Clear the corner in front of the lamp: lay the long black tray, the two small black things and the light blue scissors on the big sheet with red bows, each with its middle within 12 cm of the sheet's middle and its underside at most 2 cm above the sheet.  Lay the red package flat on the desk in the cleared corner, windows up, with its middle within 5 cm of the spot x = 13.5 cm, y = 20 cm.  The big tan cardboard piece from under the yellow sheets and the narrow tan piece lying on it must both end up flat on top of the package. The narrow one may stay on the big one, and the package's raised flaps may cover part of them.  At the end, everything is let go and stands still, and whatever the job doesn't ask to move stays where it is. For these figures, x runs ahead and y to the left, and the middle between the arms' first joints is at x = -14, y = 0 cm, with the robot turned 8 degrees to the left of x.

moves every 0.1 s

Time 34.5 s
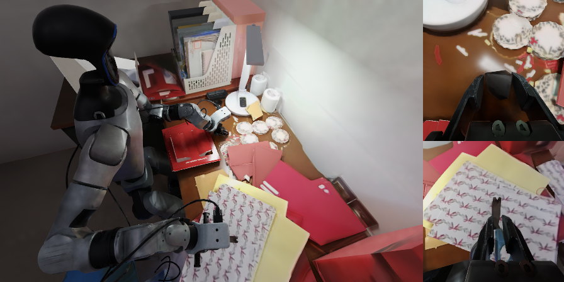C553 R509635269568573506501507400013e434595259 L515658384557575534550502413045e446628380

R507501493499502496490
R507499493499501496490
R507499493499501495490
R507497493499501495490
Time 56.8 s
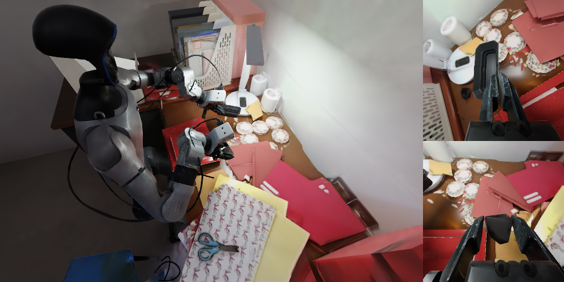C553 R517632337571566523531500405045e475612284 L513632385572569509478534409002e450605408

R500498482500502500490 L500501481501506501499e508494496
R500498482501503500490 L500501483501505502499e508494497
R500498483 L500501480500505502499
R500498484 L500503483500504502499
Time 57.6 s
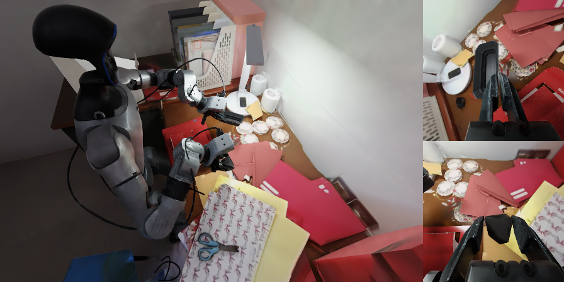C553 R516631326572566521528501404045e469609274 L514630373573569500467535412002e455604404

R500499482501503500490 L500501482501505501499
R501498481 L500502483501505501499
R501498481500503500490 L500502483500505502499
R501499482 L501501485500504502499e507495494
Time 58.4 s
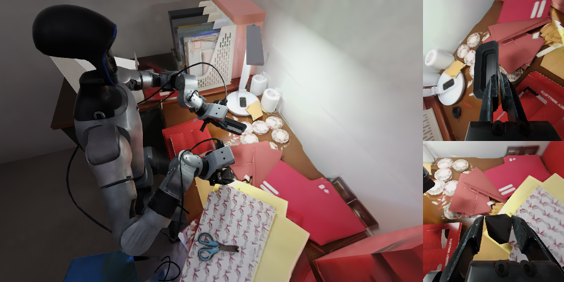C553 R516630315572567519524502403045e462604266 L515629362572569493458536417002e460602399

R501500481501503500490 L501501482500504501499
R502499479500503500490 L501502482501504501499
R503498479499503499490 L501501483501504501499
R503498479499503499490 L500501486501504501499
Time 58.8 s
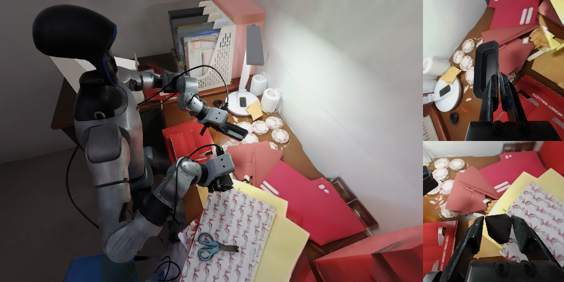C553 R515631310571567519522504403045e457602263 L515628355572569489453536419002e462602395

R502499479498503499490 L500501485501504501499
R502499478498503499490 L500502484500504500499
R502499477498503499490 L501502483500504500499
R503499476498504500490 L501501483500504500499
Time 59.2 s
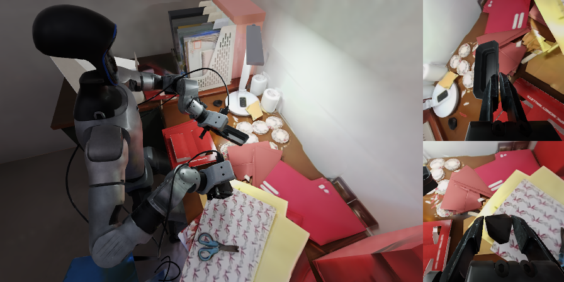C553 R515630304572567518520505402045e452600261 L515628350571569485449536422002e464601393

R503499476498504500490 L501501482501504500499
R502500477498503500490 L501501482501504500499
R501500477498503500490 L501501483500503500499
R502499478498503499490 L501501485500503501499
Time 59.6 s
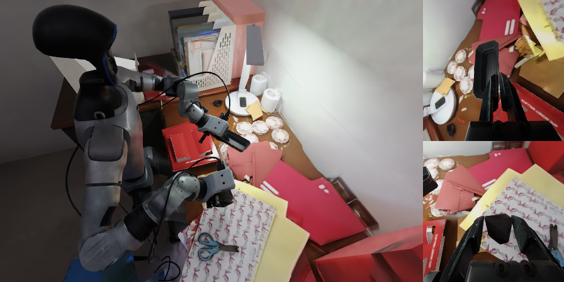C553 R514630299571568517518505402045e449598260 L515628344571569482446536424002e466601389

R502500477498503499490 L501501484500503501499
R501500477498503500490 L501501483500504500499
R501501475498504500490 L501502482500504500499
R501500476498504500490 L501501482500504500499
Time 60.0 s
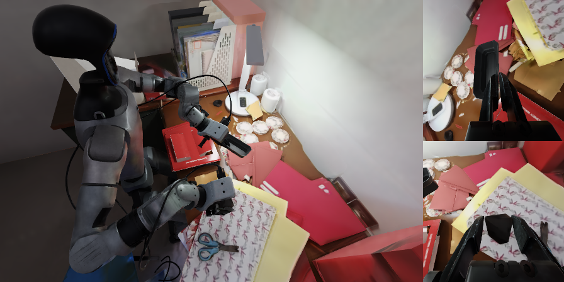C553 R514630293572568516516505401045e445597259 L515627338569569478442536427002e468600385

R500501475498504500490 L501501483501503500499
R500501475498503501490 L500501482501503500499
R500501475498503501490 L500501482500503500499
R500500476498503501490 L501501485500503500499
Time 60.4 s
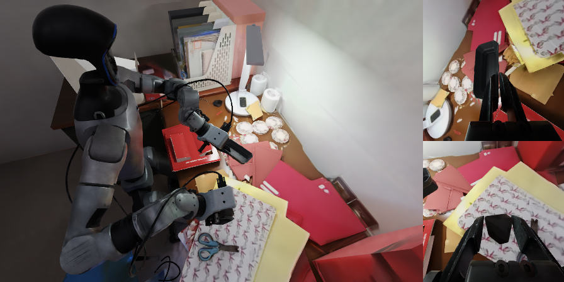C553 R514630288572568515515506401045e443596259 L515627333569568476439536429002e469599382

R499500476498504500490 L501501484500504500499
R499501475498504500490e492501500 L501501483500504500499
R499501474498504501490 L501501482500504500499
R499501474498504501490 L501502483500503500499
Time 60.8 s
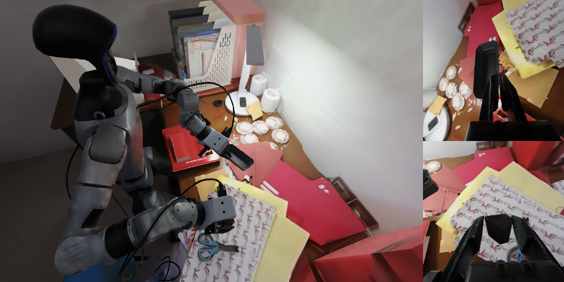C553 R514630283572568514513507401045e440597259 L516627327568568472436536432002e470597378

R498502474498504501490 L501502483501503500499
R498501474498504501490 L500501482501503500499
R498501473498504501490 L501501483500504500499
R498501475498503501490 L501502485500503500499
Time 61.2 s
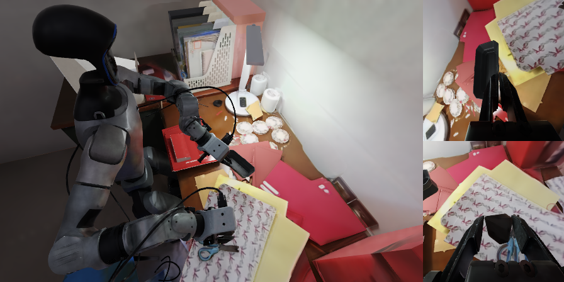C553 R514630276572568513511507401045e438596258 L516626320566568468432536436002e470596374

R498501475498503501490 L501501484500503500499
R498501475498504502490 L500501483500503500499
R498501474497504502490 L501501483500504500499
R497501474497504501490 L501502483501504500499
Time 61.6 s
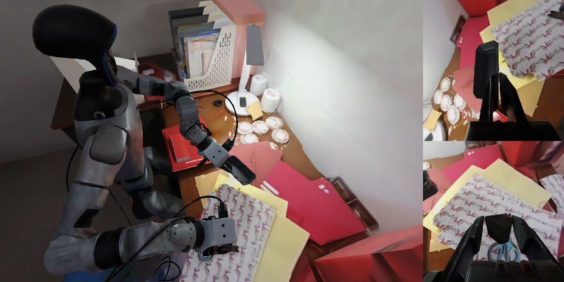C553 R514631270572569511509508401045e437595258 L516626314565568465429536439002e471594370

R497500473497504501490 L502501483501503499499
R498499473498504501490 L501502483501503499499
R498500473498504501490 L501502484500503500499
R498500475498503501490 L502502486500503500499
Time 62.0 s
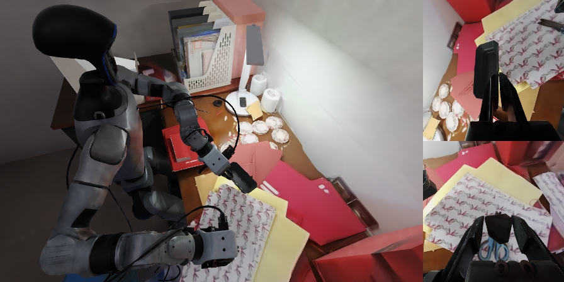C553 R513631265571569510506508401045e437594258 L516626308563567462427536442002e471592365

R497500475497503501490 L502502485500503500499
R497500474497504501490 L501502484501503500499
R497500474497504501490 L501501484501503499499
R497500474498504501490 L502502485501503499499
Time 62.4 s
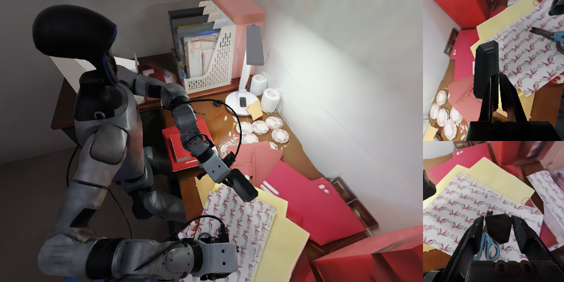C553 R513631259571569509504509400045e436593258 L516625302562567459424536445002e470590360

R497500474497503501490 L502502485500503499499
R497500473497503501490 L502502484500503500499
R497501473497503501490 L503502485501503500499
R496501475498504502490 L503502487501503500499
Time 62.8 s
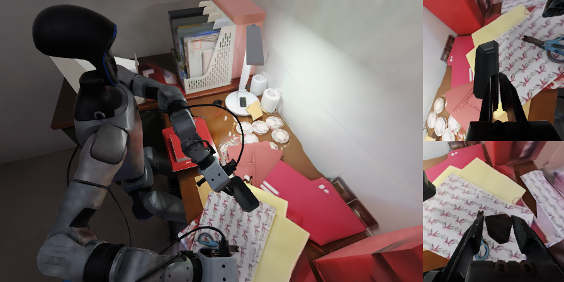C553 R513632253572569508502509400045e437592258 L516625296559567455422535449002e468588355

R496506481498503502490 L503506491
R496509485497502502490 L502510494501501499499
R496512488497502501490 L502511495
R495512488497502501490 L502511495501501499499
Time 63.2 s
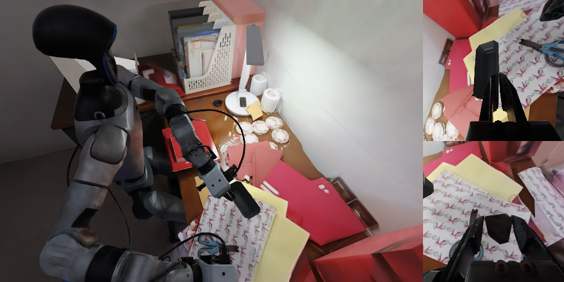C553 R513635251571570507502508400045e437593258 L516626292559566454421536451002e467588352

R496511489498502501490 L502512496
R496509489498502502490 L502511497501501500499
R496509489498502502490 L501511498
R495508489497502502490 L501510499
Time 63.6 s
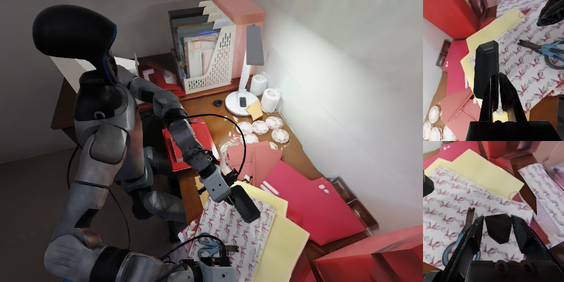C553 R513638250571570507501509400045e438594258 L516628290558566453420536452002e466589350

R495507489497502501490 L501510499
R495507489498502501490 L501509499502501500499
R496506490498502501490 L501509499
R496506490498502502490 L501509500
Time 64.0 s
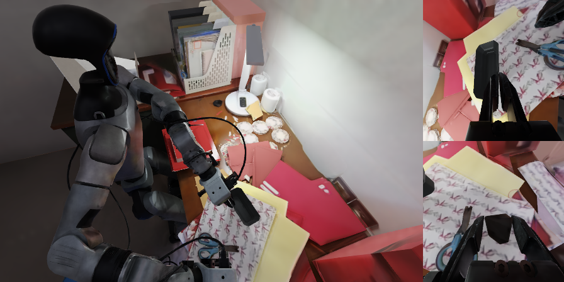C553 R513640250571570507501509400045e438596258 L516630289557566452419535453002e465590348

R495506490497502502490 L502508499
R495506489497502502490 L501508499
R495506490497502501490 L502508500
R495506490498502501490 L502507500502501499499
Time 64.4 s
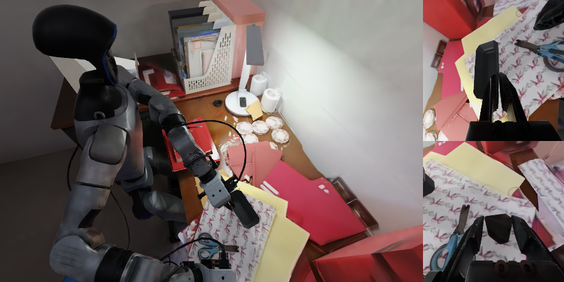C553 R513642249571570506500509400045e438597259 L516631288557567452419535453002e463590346

R495506490 L502508501
R496505490498501502490 L502508502
R496506491497501502490 L501509503
R495505491497501502490 L501509503
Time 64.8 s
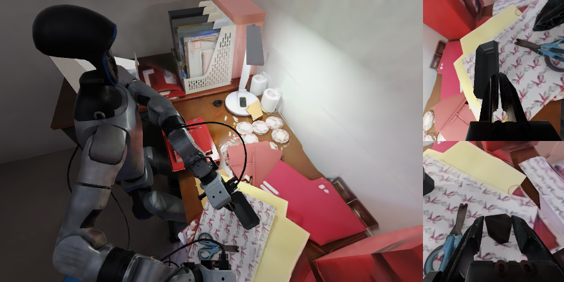C553 R513643249572570507501509400045e439598259 L516633288557566451419535453002e462591345

R495503491497502501490 L501507503
R494503491498502502490 L501506503
R494503491498502502490 L500506503
R493502491498502503490 L500505502
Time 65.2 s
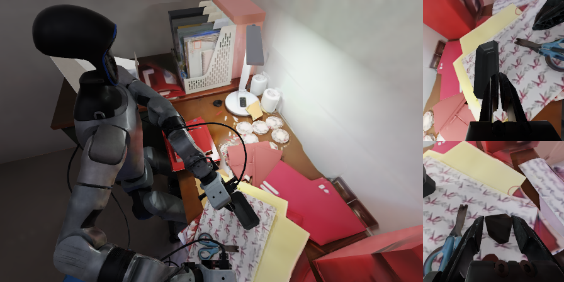C553 R514643249572569507501509400045e439598259 L516633288557566451419535454002e462591345

R493502491498502503490 L500505503
R494502492498502502490 L501504503
R496502495 L500503502
R497501497 L500502501
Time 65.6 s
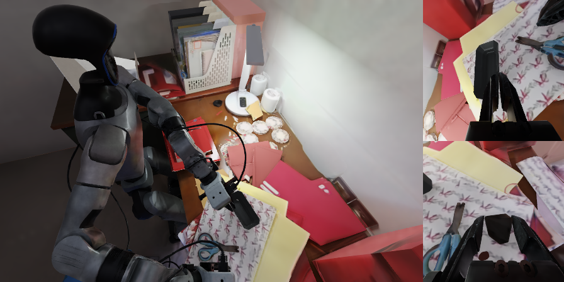C553 R513644248571570505500507400045e438597259 L516634288557566452419537454002e462591345

R498501498 L499502500
hold
hold
hold
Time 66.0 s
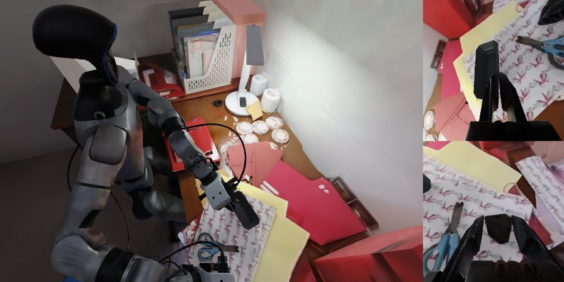C553 R512644247571570504499507400045e438597259 L516634288557567452419537454002e462591345

R500501500500500501515 L499501500500500500521
R500501500500500501515 L499501500500500500521
R500500500500499500513 L500499500499500499514
R503497501 L502498500
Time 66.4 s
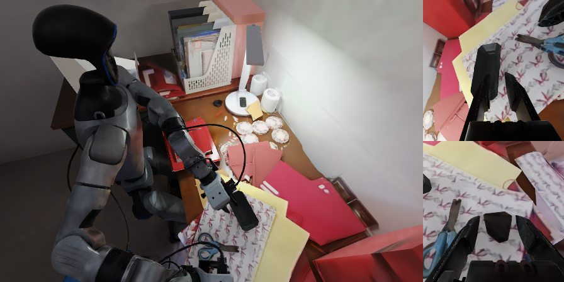C553 R511645247570571504499507400059e438597259 L516635288557567452419536454022e462592345

R503497501
R502498501
R501498501
R501494501 L500493500
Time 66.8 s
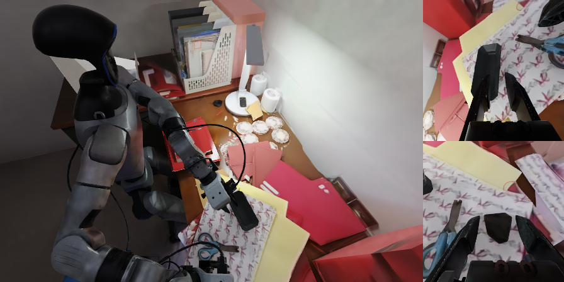C553 R512644247570571504499507400059e438597259 L516634288558566452419537454022e462592345

R502489501 L500487500
R501486500 L499483499
R501485501 L499482499
R501485502 L500483500
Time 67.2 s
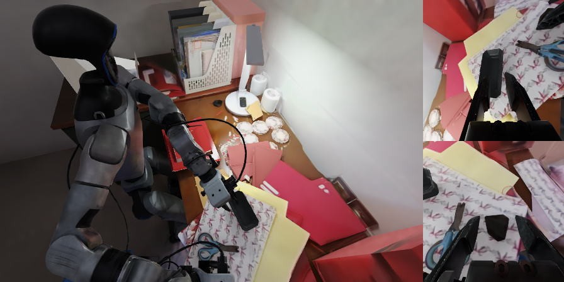C553 R512640246570571504500505400059e438595258 L516629288558566452419537454022e464589346

R501489502 L500488500
R501490502 L500494507499498502540
R501491501 L500498513499497502540
R501490501 L499500516498497502530
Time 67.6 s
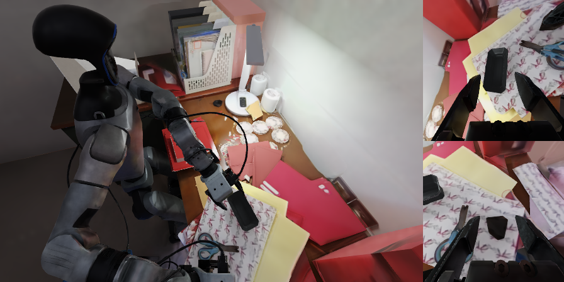C553 R512637247570571504500505400059e437593258 L517627292559567454420536451059e466588350

R501490501 L496501514498497503511
R501489501 L497499513498497502500
R501489501 L497498513498497502500
R500489501 L498498514497497502500
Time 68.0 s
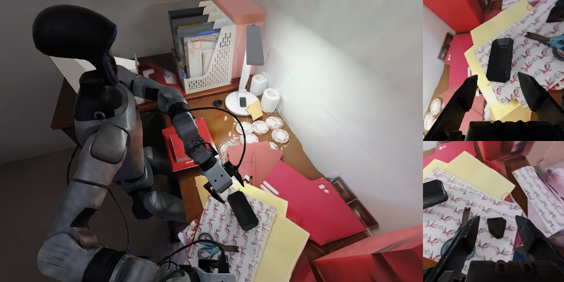C553 R512634246570571504500505400059e437591258 L517628298559567456422534447066e469590356

R500491501 L497498512497497502500
R497493506503500499487 L497498511497497502500
R494495511504499499487 L497497512497497502500
R491497514505499498493 L498497513497497502500
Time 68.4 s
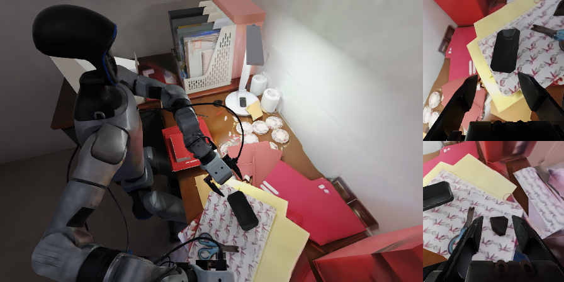C553 R510632248571571506501507400047e435590258 L517629303560568457424532443066e470592362

R490497515505498498500 L498496513497497502500
R490497515505498498500 L498496513497497502500
R491496515504498498500 L498496513497497502500
R490497515505498498500 L498496513496497502500
